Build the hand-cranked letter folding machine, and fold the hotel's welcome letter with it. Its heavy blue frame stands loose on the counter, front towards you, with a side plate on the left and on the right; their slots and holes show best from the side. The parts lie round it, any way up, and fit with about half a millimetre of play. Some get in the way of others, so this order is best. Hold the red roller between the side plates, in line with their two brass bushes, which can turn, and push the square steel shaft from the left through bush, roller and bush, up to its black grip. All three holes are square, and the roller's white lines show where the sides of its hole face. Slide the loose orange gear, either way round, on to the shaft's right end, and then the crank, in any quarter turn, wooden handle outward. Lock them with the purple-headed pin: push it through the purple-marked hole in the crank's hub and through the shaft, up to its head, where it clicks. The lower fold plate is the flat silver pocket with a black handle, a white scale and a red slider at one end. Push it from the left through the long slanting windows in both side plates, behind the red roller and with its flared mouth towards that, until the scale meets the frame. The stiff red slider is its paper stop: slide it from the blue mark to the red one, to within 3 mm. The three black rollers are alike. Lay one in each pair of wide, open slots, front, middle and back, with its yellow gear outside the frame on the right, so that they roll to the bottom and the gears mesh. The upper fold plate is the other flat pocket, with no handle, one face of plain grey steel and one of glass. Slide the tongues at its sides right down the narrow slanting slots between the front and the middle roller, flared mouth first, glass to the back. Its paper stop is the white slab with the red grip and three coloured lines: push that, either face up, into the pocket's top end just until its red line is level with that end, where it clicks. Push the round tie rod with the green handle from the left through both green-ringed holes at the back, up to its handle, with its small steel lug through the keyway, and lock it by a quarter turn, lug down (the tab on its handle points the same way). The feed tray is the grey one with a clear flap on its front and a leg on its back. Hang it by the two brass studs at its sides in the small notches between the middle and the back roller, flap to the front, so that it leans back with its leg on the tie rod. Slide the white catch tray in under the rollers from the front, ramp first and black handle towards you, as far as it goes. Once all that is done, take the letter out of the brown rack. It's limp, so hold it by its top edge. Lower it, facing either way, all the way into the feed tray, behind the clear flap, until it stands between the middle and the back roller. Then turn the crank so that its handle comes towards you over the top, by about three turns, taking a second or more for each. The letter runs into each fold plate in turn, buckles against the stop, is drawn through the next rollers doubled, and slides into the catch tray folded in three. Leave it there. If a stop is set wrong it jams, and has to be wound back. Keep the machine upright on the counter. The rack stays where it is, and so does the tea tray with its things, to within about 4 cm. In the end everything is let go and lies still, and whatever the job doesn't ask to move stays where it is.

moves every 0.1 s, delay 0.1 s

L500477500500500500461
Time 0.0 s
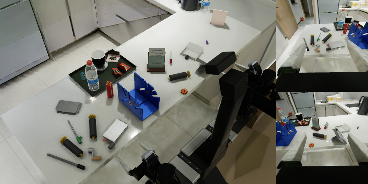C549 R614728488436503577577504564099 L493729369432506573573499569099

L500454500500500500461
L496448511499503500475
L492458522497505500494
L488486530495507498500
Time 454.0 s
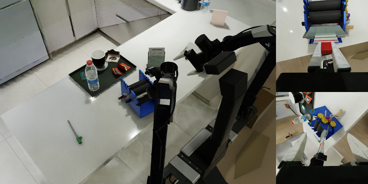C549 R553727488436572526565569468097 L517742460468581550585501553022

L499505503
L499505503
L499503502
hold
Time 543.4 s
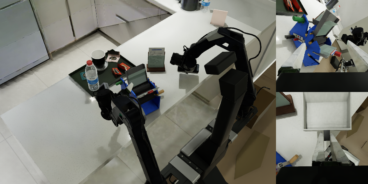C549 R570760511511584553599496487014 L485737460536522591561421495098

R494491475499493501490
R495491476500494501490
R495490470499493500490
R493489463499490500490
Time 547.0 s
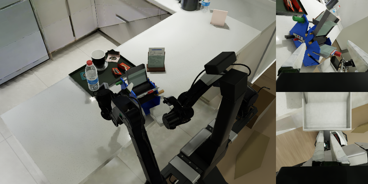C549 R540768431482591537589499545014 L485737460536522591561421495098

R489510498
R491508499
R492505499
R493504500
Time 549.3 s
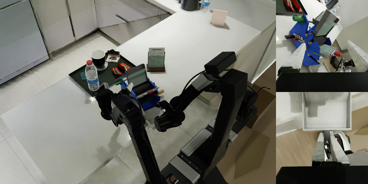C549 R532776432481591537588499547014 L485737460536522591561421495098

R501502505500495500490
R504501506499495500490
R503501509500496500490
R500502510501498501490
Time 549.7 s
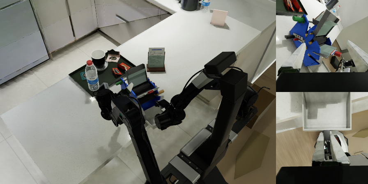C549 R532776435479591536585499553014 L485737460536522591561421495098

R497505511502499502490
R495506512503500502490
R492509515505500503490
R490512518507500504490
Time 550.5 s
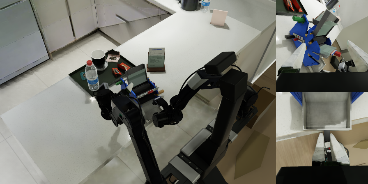C549 R526781445470582548584499554014 L485737460536522591561421495098

R495508510504500502490
R494509511504500502490
R496508508503500501490
R497506506502500501490
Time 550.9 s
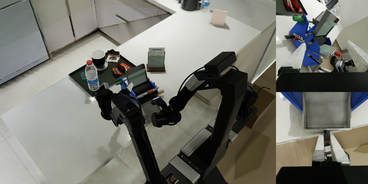C549 R523783450467579552584499554014 L485737460536522591561421495098

R497506506
R497505507501500501490
R498505505
R498505505
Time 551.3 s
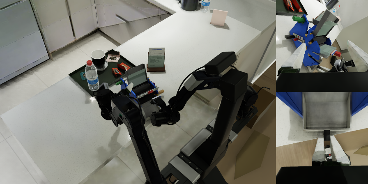C549 R522784452466577553584500554014 L485737460536522591561421495098

R497504505
R497504505
R499503503
R500503502
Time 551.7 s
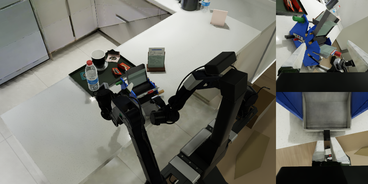C549 R521784453466577554584500554014 L485737460536522591561421495098

R500503502
R500504502
R500504502
R499502502
R499501502
R499501502
R499501502
R499501501
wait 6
R500501501501501500516
R500501501501501500516
R500501501500500500512
R502500499
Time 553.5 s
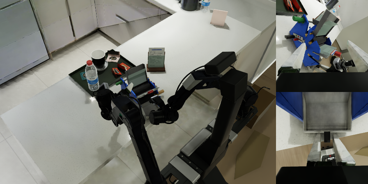C549 R520784453466577554584500554027 L485737460536522591561421495098

R502499499
R502499499
R502500499
R505490492
R509480485
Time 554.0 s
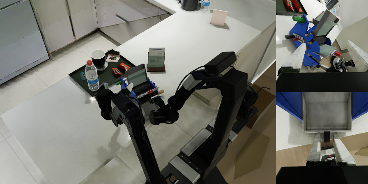C549 R521785454466577554585500553028 L485737460536522591561421495098

R510473478
R509470475499497501500
R505482484
R502493492
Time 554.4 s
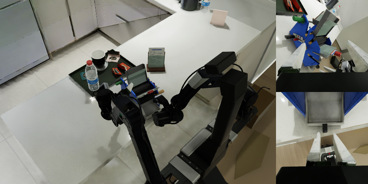C549 R525775447465577554584500554028 L485737460536522591561421495098

R500498496
R501500497
R501501497
R501501497
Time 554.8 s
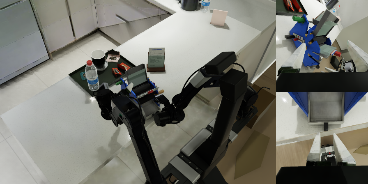C549 R525774447465577554584500554028 L485737460536522591561421495098

R500500498
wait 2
R509488500 L501496501499499495500
R517476502 L501493502498497491500
R522467502 L502491503499496490500
R513475500 L502494502500498494500
R514478504 L502495502499498495500
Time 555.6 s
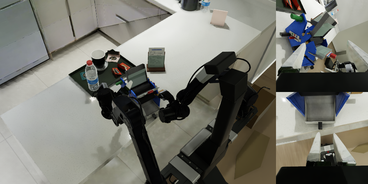C549 R531765448465577553584501554028 L485734460535520591551414499098

R518476509501498501500 L501494502498496491500
R522471512501497501500 L502491503498496490500
R513477507 L502494502499498494500
R506486517501496505500 L502495502499498494500
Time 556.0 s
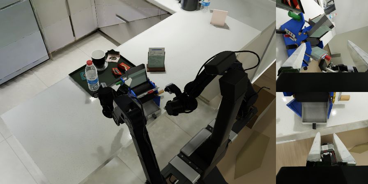C549 R537757451464577553583500556028 L486733461534519592541409503098

R505492529503493506500 L501494503498496491500
R509491539503494507500 L502491503498496490500
R506491526501498506500 L502493502500498495500
R505494525501497506500 L501494502500498495500
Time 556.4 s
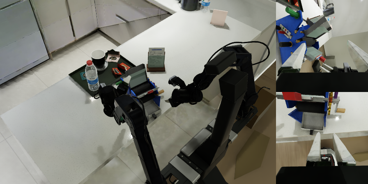C549 R539753462453571552577505563028 L486730462532517593529405507098

R502496530503493506500 L501494503498496491500
R505496541503494507500 L501492503498496490500
R504495528501497506500 L502493502500498494500
R504496527501497506500 L501493502500497495500
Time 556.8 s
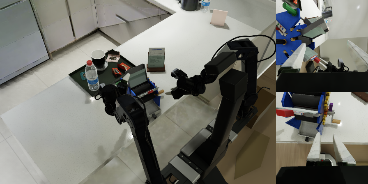C549 R539752471444566550570507571028 L487728463530516594517402511098

R502496530503492507500 L501493503498496492500
R504495541503494509500 L502491503498496490500
R505496528501497506500 L502493502499498494500
R505496528502497506500 L501497501
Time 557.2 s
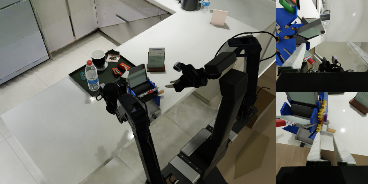C549 R539751483433559545562510578028 L487725464527514595506401513098

R502495531503493507500
R505494542503495508500
R505497528502497505500
R504497528502497505500
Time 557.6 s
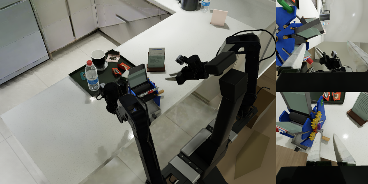C549 R540748496424550541553513584028 L487725464527514595506401513098

R502497531503493506500
R505497543504495507500
R504499529502497505500
R504499528502497505500
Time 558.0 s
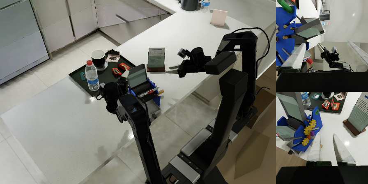C549 R540746507416542535544514589028 L487725464527514595505401513098

R502496531503493506500
R504496542503494507500
R503497531502497505500
R503497530503497505500
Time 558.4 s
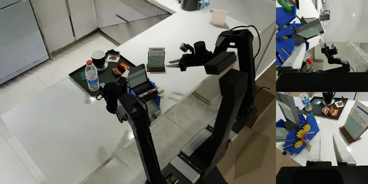C549 R541745516410535527533515593028 L487725464527514595505401513098

R501494532504493507500
R503495543504494508500
R502497530503497505500
R502497529503496505500
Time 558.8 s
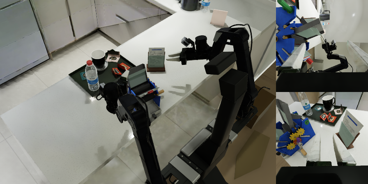C549 R541744528406527519523514596028 L487725464527514595505401513098

R501494531503492506500
R503494541504494507500
R503498531503497504500
R501499524502497504500
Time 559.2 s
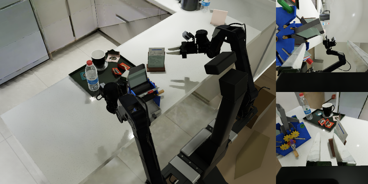C549 R542742540402518511513511599028 L487725464527514595505401513098

R501497520502496504500
R501497520503497504500
R502498518502498503500
R501499514501498502500
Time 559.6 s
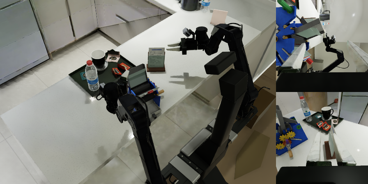C549 R542740546401512505506509599028 L487725464527514595505401513098

R501499512501498502500
R501499510
R501500510501499501500
R501499509501498502500
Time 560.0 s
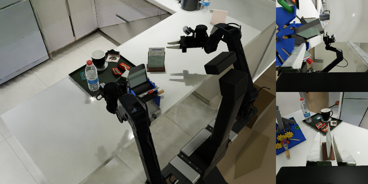C549 R542740549401510503504508600028 L487725464527514595505401513098

R501499509
R501500507
R501499503
hold
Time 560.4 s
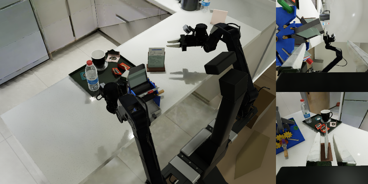C549 R542740552400509501502507600028 L487725464527514595505401513098

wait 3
R490511501500499501500
R480519502500498501500
R476524500
R476518498500497500500
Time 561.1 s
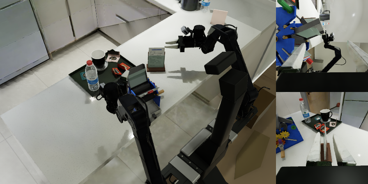C549 R537746553400509500501508600028 L487725464527514595505401513098

R480511499
R484507501
R487506500
R491504499
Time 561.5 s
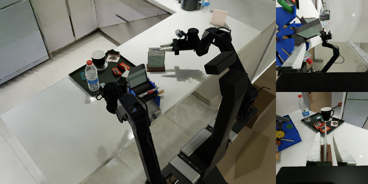C549 R531749553400508499499507600028 L487725464527514595505401513098

R492504498
R491501499
R490500499
R490500498
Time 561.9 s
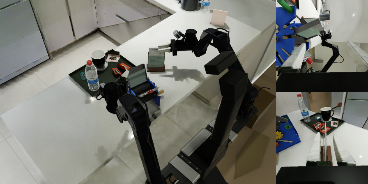C549 R528750553400508499499507600028 L487725464527514595505401513098

R490501498
R493501499
R496501499
R498501499
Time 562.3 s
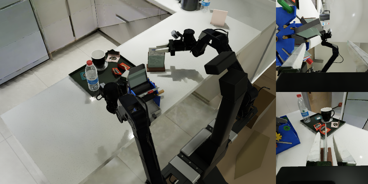C549 R526750553400508498499507600028 L487725464527514595505401513098

hold
hold
hold
hold
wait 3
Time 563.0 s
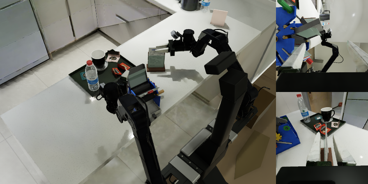C549 R526750553400508498499507600028 L487725464527514595505401513098

R500500500500499500471
R500500500500499500471
R500500501500500500486
hold
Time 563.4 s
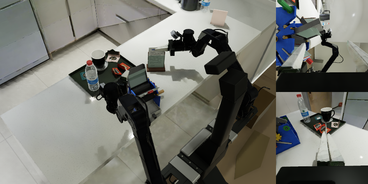C549 R526750553400508498499507600001 L487725464527514595505401513098

hold
hold
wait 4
R500480500
R500461500
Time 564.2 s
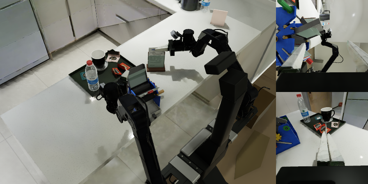C549 R526750553400509498499509600001 L487725464527514595505401513098

R500447500
R500440500
R500443500
R500447500
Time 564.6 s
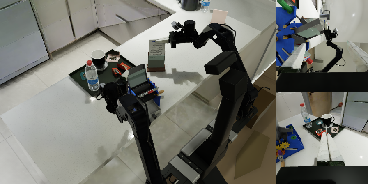C549 R526733553400509498499508600001 L487725464527514595505401513098

R498449495501499500500
R495449489502497501500
R489461478502495501500
R485473469502493501500
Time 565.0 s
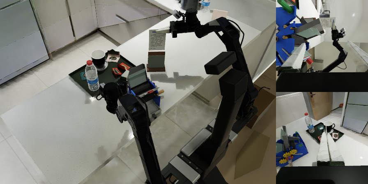C549 R525715551400509496497508600001 L487725464527514595505401513098

R483482465501492501500
R489489478501495501500
R490489479501495500500
R488486474501494500500
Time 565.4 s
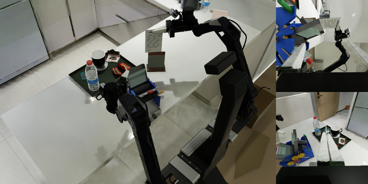C549 R519710540401509487488507599001 L487725464527514595505401513098

R485480467502492501500
R489484475502494502500
R490486477501495501500
R488486474501494501500
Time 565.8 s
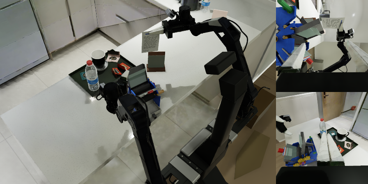C549 R514704530402508480480506598001 L487725464527514595505401513098

R484482467501493501500
R489485476502495501500
R491485477502495501500
R489484474501494501500
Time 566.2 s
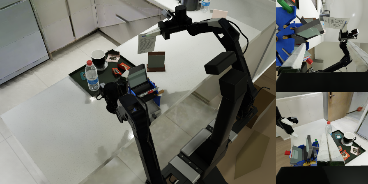C549 R510700521404508472473505596001 L487725464527514595505401513098

R485482468502493501500
R489486476502495501500
R490487478501495501500
R488486475501494501500
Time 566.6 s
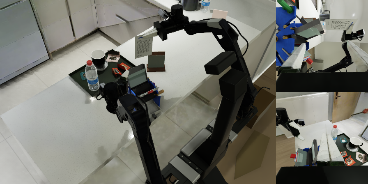C549 R505695511407508465465504594001 L487725464527514595505401513098

R485482468501493501500
R489489476501495501500
R489490478501495501500
R487490477501494500500
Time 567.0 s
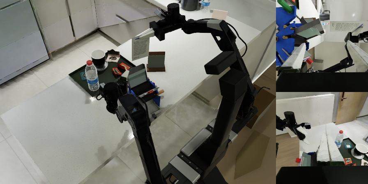C549 R501690501410507458458502591001 L487725464527514595505401513098

R486487473501494501500
R489488476501495501500
R494500486501496501500
R496510493501497500500
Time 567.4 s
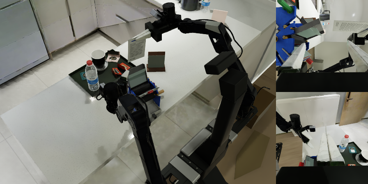C549 R497686492413507452452501587001 L487725464527514595505401513098

R497516495500497499500
R497514496
R498510497
R499507496501498501500
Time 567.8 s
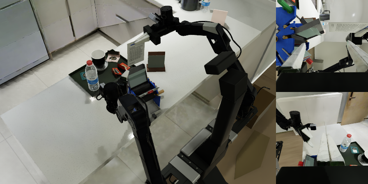C549 R496691491414508450449501586001 L487725464527514595505401513098

R499507495
R498506496
R498507495500498500500
R499504497
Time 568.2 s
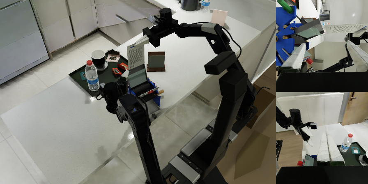C549 R495693490415508448448500585001 L487725464527514595505401513098

R499502498
R500500499
hold
hold
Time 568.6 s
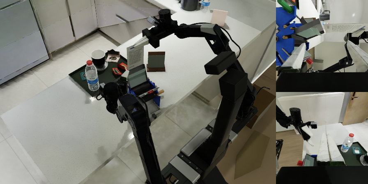C549 R495694490415508447447501585001 L487725464527514595505401513098

hold
R501502499
R501504499
R501507500
R501508500
R501510500
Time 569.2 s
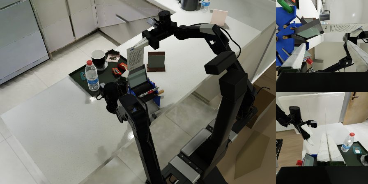C549 R495697490416508447447501585001 L487725464527514595505401513098

R501511501
R501511501
R501511501
R501512500
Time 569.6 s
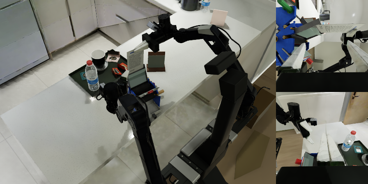C549 R495702490416508447447501585001 L487725464527514595505401513098

R500513501
R500513501
R500511501
R501510501
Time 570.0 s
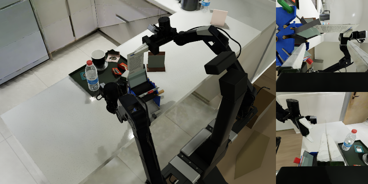C549 R495705489416508447447500585001 L487725464527514595505401513098

R500510501
R500509501
R500509501
R500508501
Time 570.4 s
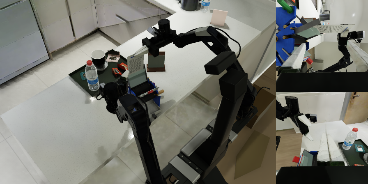C549 R495708489416508447446500584001 L487725464527514595505401513098

R500505501
R500503502
hold
hold
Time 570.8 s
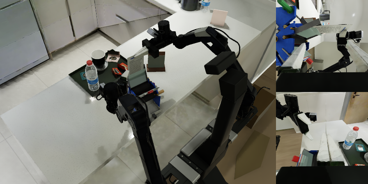C549 R495710489416508447446500584001 L487725464527514595505401513098

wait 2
R499507503498500499500
R498514504496500498500
R498520505495500496500
R498521504495500495500
R497519504494500496500
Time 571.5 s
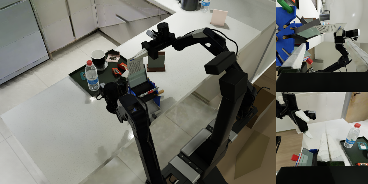C549 R494714491416508446446506584001 L487725464527514595505401513098

R497517504494500496500
R499512503497501497500
R499511503495501497500
R499510502494500496500
